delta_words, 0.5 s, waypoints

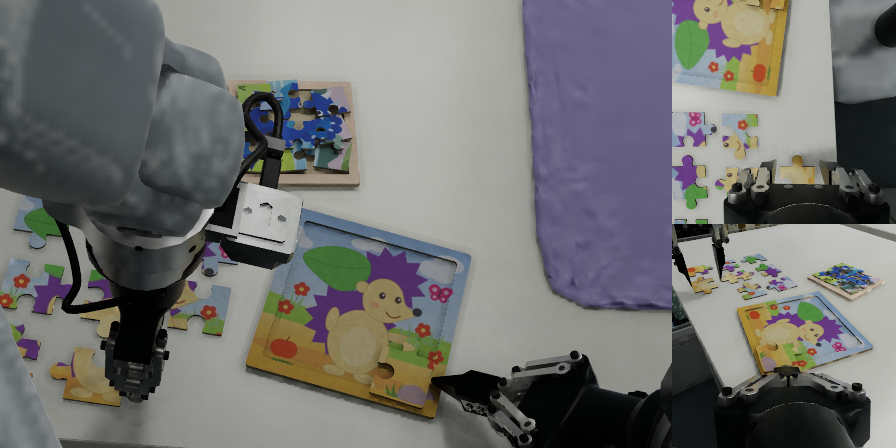R 171 838 382, -69 57 45, 55 0 84, 0. L -53 820 377, -5 100 -1, -10 -2 -99, 48. Camera 851, 9 85 52, 99 -11 0

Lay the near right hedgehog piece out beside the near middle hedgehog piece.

R right 1 down 2 near 1 tipaway 0 L right 186 up 5 away 8 tipnear 2 cw 9 tipright 2 close 1
